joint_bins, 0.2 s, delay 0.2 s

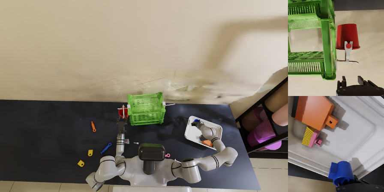R joints 19 57 -126 -81 -105 -32 3, 441 -421 116, 58 4 -82, -18 98 -8, 6. L joints 18 -107 139 105 112 -48 58, 393 218 293, 98 2 18, -3 100 4, 39. Camera -126 14 1422, 54 2 -84, 3 -100 -1

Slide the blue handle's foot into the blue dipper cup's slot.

130 115 135 123 141 120 126 0 128 128 128 128 128 128 128 159
